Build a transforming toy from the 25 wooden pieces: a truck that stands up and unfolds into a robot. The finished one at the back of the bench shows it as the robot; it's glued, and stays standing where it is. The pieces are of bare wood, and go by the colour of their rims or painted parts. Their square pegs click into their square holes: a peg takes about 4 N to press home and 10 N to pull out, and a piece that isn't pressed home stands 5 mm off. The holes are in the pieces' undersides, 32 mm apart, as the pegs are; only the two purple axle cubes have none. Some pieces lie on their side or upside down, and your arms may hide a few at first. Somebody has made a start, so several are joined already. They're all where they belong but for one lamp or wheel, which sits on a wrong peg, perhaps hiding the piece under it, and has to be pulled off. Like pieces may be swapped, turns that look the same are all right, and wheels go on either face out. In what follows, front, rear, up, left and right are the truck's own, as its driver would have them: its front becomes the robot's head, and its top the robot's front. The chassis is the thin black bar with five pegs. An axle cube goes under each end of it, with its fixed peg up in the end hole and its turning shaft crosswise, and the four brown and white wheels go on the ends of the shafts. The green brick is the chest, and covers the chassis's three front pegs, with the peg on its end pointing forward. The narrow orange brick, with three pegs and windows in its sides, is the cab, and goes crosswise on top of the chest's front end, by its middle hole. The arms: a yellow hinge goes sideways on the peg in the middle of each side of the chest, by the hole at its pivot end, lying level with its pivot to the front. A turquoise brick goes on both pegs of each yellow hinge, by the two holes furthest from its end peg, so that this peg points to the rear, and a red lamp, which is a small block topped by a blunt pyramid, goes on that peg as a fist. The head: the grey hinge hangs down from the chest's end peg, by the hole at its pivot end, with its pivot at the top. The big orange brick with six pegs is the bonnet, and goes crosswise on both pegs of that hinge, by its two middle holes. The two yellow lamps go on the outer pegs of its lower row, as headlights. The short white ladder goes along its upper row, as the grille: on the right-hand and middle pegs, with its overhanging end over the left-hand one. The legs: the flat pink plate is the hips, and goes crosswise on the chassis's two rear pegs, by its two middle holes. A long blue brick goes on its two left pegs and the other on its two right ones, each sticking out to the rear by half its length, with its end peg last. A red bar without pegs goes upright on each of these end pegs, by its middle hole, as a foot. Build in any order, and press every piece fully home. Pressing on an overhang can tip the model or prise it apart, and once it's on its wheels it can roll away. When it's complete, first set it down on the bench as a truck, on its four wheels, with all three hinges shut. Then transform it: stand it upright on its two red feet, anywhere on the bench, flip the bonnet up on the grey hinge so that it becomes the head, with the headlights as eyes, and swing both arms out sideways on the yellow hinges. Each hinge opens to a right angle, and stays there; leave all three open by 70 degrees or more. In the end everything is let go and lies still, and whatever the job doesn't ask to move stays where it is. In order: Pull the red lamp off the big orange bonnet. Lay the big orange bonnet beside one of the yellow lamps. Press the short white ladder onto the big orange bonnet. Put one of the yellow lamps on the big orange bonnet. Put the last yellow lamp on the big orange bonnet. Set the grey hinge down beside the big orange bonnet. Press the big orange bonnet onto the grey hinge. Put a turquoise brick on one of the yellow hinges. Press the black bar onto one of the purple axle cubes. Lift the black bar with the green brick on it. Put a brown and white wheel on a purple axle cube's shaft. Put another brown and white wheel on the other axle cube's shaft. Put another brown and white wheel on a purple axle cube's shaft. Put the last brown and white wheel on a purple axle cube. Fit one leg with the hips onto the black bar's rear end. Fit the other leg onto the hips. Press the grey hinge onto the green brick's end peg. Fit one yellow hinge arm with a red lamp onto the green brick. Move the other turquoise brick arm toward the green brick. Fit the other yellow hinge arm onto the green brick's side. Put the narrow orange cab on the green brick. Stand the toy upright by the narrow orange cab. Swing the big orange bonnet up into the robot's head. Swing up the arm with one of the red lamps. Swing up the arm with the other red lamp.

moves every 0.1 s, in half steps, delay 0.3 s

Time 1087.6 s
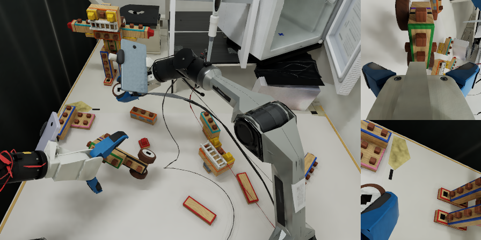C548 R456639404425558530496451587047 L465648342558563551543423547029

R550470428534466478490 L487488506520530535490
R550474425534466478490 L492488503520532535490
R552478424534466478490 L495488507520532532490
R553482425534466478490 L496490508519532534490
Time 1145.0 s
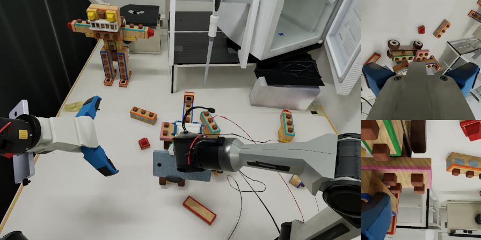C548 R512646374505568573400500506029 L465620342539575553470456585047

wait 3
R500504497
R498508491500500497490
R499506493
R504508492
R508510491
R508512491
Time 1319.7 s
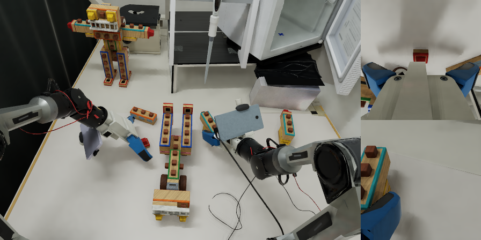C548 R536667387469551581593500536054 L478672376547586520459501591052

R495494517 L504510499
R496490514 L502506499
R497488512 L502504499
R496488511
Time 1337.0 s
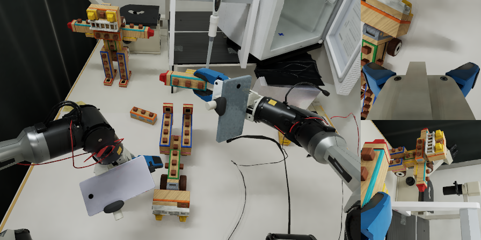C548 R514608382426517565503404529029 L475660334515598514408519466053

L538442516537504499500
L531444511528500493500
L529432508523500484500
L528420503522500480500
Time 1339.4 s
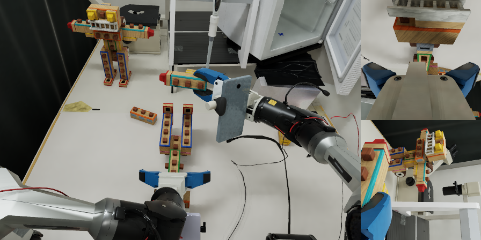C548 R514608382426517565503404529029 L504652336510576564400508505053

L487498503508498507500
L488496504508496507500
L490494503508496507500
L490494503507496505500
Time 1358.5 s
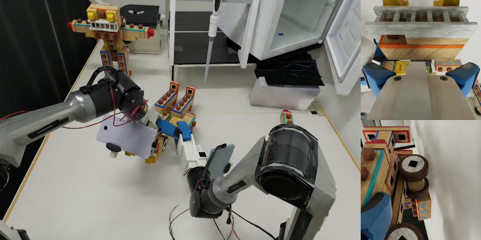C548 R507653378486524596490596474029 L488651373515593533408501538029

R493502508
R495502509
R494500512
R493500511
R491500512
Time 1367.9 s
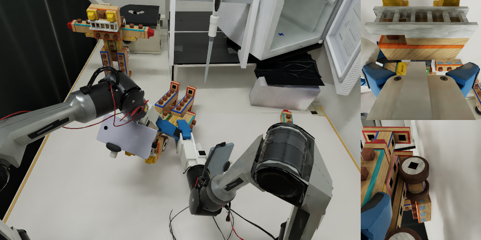C548 R507653380487524596490596475029 L488652373515593533408501539029

R488504494
R488504497
R489502499
R490502500
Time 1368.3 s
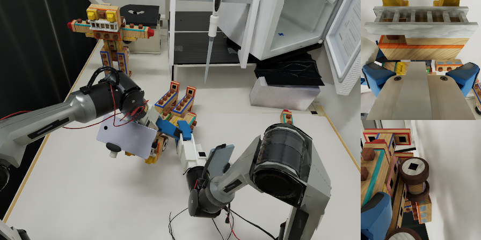C548 R507653379488523596490596475029 L488651373515593533408501539029

R490502503
R487502500
R489502499
R489502499
R489502499
R490502497
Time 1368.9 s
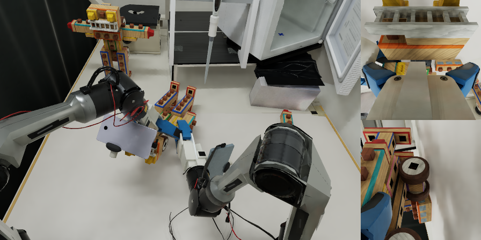C548 R507653380487523596490596475029 L488651373515593533408501539029

R490502497
R493502498
R493502498
R496502498
R496502498
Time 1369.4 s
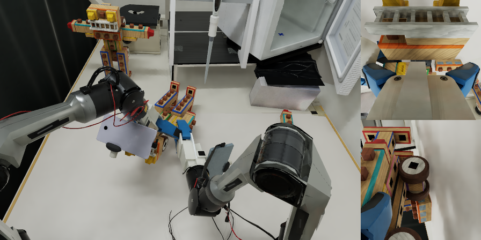C548 R507653380487524596490596475029 L488651373515593533408501539029

hold
hold
R487500500 L509500495500502497490
R477496500500496500490 L518498491499504496490
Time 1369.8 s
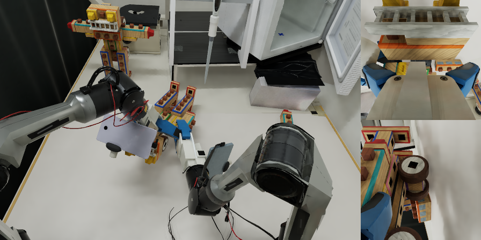C548 R506653380487524596490596474029 L488651373515593533408501539029

R472494499503494500490 L524498489499504493490
R469494496503492500490 L532498485499506493490
R469494496503492500490 L532496485499506493490
R471494495503492500490 L532496485501508494490
R472494497503492500490 L532498485501508494490
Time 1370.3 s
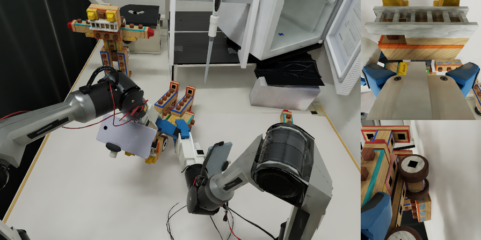C548 R506653380487524596490596474029 L488651373515593533408501539029

R472496497503492500490 L532498485501508494490
R473496495503494500490 L532498485501508494490
R473494495503494500490 L531498488501508494490
R476496496503494500490 L531496488501508494490
R481496495501494502490 L530496489501508494490
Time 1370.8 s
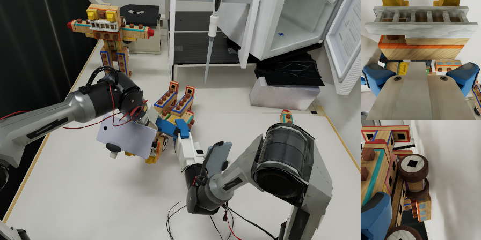C548 R505653380487524596490596474029 L488651373515593533407502538029

R481496495 L528496491499506496490
R482496496 L525496490499506496490
R482496496 L525496490499506496490
R482496496 L525496490500506497490
R483496495 L525496490500506497490
R482496496 L525496490499506496490
R482496496 L525496490499506496490
R482496496 L525496490500506497490
R482496496 L525496490499506496490
R482496496 L525496490499506496490
R488496494 L522496493500506497490
R495498494500498500490 L521498494502506499490
R499498493 L518498496502506499490
R502498493 L516498498500506500490
R502498493 L516498498502506499490
R501498494 L518498496502506499490
R501498494 L516498498502506499490
R501498494 L516498498502506499490
R501498494 L516498498502506499490
R501498494 L516496498502506499490
R499498496 L514496499
R499498496 L513496500
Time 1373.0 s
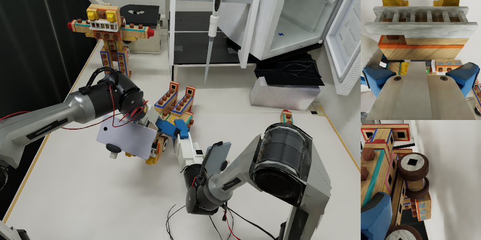C548 R505653380486524596491596474029 L488652372515593533408502538029

R498498497 L511496501
R496498498 L510498503
R494498499 L507498502
R494498499 L507498502
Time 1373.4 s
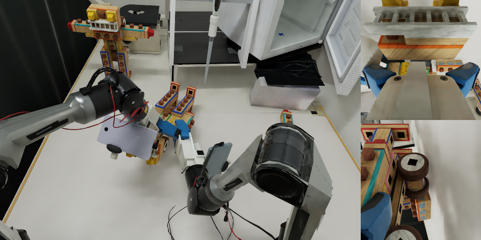C548 R506653380486524596490596474029 L489652372516593533408502539029

R494498499 L507498502
R496498498 L507498502
R496498498 L507498502
R496498498 L507498502
R497498500 L507498502
L507498502
R496498498 L507498502
R493498501500500500525 L507498502
R488500504500500500525 L507498502
R494494479500500500520 L507498502
R516494462498506507500 L496496508
R523488439494506515500 L496498508499494498490
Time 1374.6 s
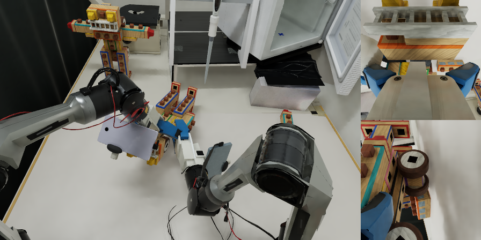C548 R504653379484524596493596475042 L490652371516593533409501541029

R529490424491506517500 L496498508500492497490
R532502434487506516500 L496498508500492497490
R555504457483516524500 L491498515500490497490
R579504481480528533500 L485496517502490499490
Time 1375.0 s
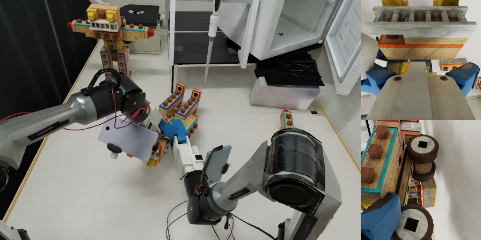C548 R503649372482521596493597477053 L491652370517593532410501544029

R593510498477536536500 L482496516501490502490
R600516511476542537500 L476498514501492502490
R609522519477548539500 L472496509501494504490
R609524522475550540500 L471498508501494504490
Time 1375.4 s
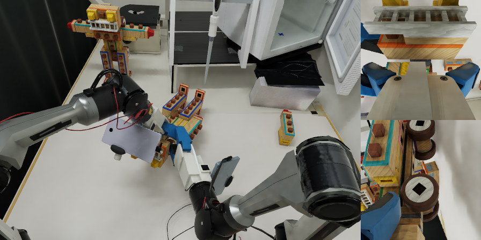C548 R504644363479524595480594472053 L494652370519593532410504544029

R606524521477550541500 L474498505501494504490
R602522519478550543500 L477498506501496504490
R599522516476550544500 L480498503
R596524516476550544500 L486498501
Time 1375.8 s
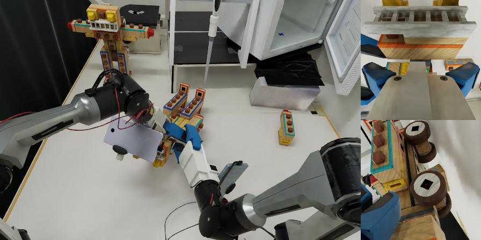C548 R509643363484528595462587468053 L495652370520593532410504543029

R594526513476548544500 L492498499
R591528510477548546500
R569516530480540549500
R548502554484534551500
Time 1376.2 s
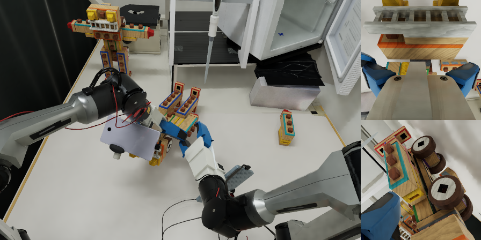C548 R516641364491534594437571468053 L491652371517593532409503541029

R539506546488528537500
R532496551492522532500 L508502494502498499490
R537488560495520532500 L514504489503494498490
R539482569494520535500 L519506485505492496490
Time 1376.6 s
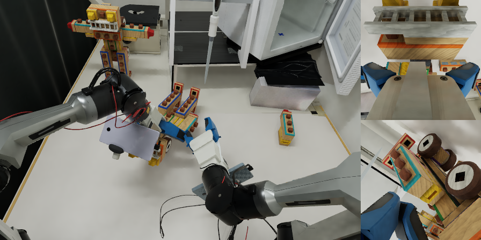C548 R519639369493537592419551473053 L491652371517593532409503541029

R543474571496518534500 L522508485506490495490
R550474570496518531500 L523508484508492497490
R556472571496518531500 L526508485508492497490
R554490552494516525500 L521506488505496496490
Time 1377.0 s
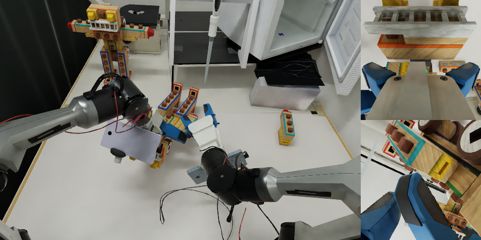C548 R518632378489534593411539475053 L492652370516592535407502538029

R560490550495516522500 L520506490505496496490
R569486552495516522500 L521506488506496498490
R578476561496518524500 L523508487506494498490
R569488545495518522500 L520506490504496499490
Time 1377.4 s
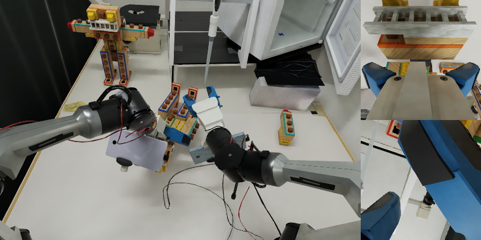C548 R519624387485530594408530476053 L494653368515591538406502533029

R576490542494518518500 L519506492504496499490
R587490543494518518500 L521506494506494498490
R602484549494518518500 L522510493507492499490
R585492537494518518500 L518510496506496501490
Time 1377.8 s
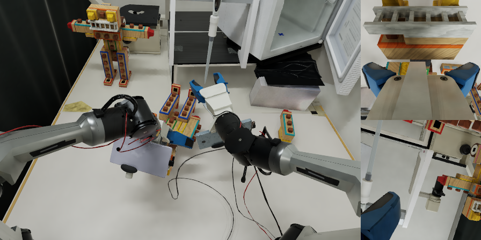C548 R524617394484526595406525478053 L496654365515590541404502529029

R588496530491518515500 L518510496506496501490
R602498529490520513500 L516510495507494502490
R616494531490522513500 L518512494507492502490
R595500524493520513500 L513512497507494502490
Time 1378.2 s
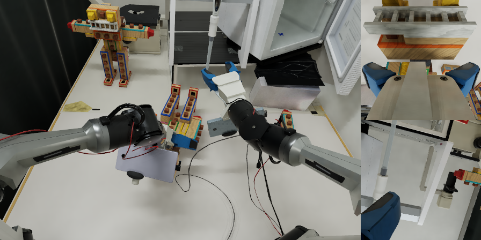C548 R532611400485524596405523480053 L498654363514589543403503525029

R598504517491520512500 L510512497507494502490
R608506514489522511500 L512512496508494504490
R622502513489524511500 L513512494508492504490
R599504509490522513500 L510510497507496505490
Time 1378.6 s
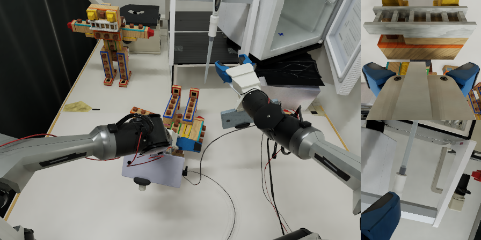C548 R542607404489525596405525483053 L501655362513588546402504521029

R599510503489522511500 L508510497507494505490
R608516499487524510500 L508510497508492507490
R622516496486526511500 L509512495509490505490
R597514497489524511500 L504508499508492507490
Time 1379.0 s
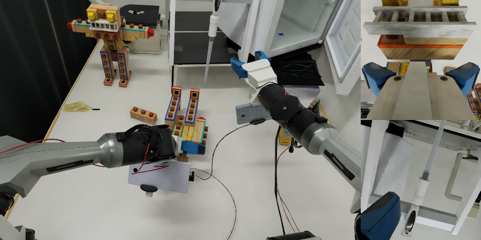C548 R553605406494527596404526487053 L503656360513587548402505518029

R595522491486524514500 L500510500509494508490
R601534486482528516500 L498512497510494510490
R616540483480530516500 L498514497512492509490
R591532487486526518500 L490512500510494510490
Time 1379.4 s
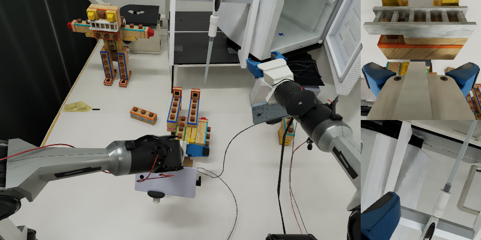C548 R564605406500531595405530490053 L506657359512585551401506514029

R584542484485526520500 L482516504513494510490
R586556480480528523500 L477518506514496512490
R595568476476530524500 L478520505517498512490
R578558482480526523500 L481516508514498512490
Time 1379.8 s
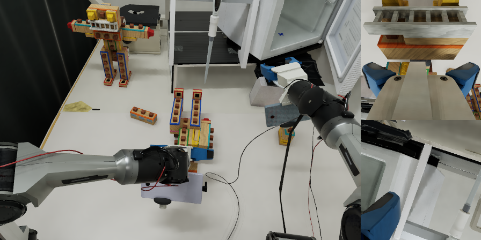C548 R576609403508540591405531495053 L509658357512583555401507511029

R566570481480524526500 L480512510510498513490
R564584478477526529500 L480508510507498512490
R567594475474528531500 L480508510507498512490
R557600473472528535500 L477508510507498512490
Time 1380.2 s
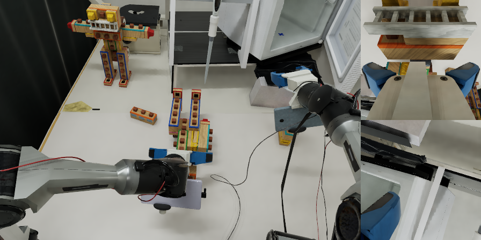C548 R585614401514548587405530499053 L508659356512580559401506511029

R551604470472528535500 L479508509506500513490
R545600470474528535500 L479506509504498512490
R541600465473528537500 L485502507505498509490
R537594463474528535500 L484502505503498508490
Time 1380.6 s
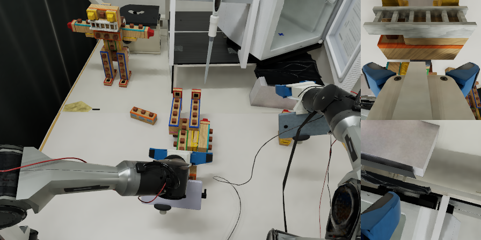C548 R591626397516562577403523501053 L509660356511579560401506511029

R533586464476528534500 L485500504
R527566473482526529500 L488500501
R524556476487526528500 L493500501
R524550476488526527500 L496500501
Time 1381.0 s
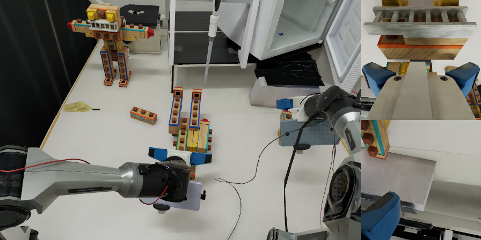C548 R595640392514574566401515503053 L508660357509578561401502512029

R521548476489526524500
R520544477490526523500
R520540480493524523500
R519538482493524523500
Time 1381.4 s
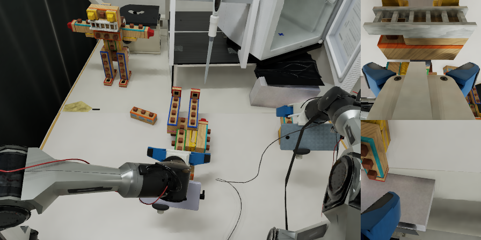C548 R596646389512580559401511506053 L507660357508578562401501511029

R516538482492522522500
R515536483493522523500
R515534483495524522500
R514528486496524521500
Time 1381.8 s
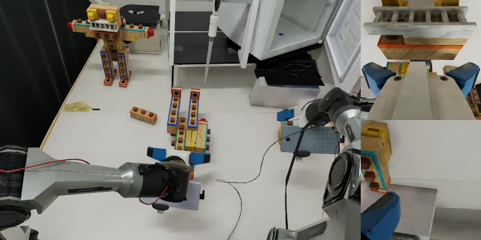C548 R597649387512583555401509508053 L507660357508578562401501511029

R514524489498522520500
R513522490498522520500
R514522492499520518500
R514520492499520518500
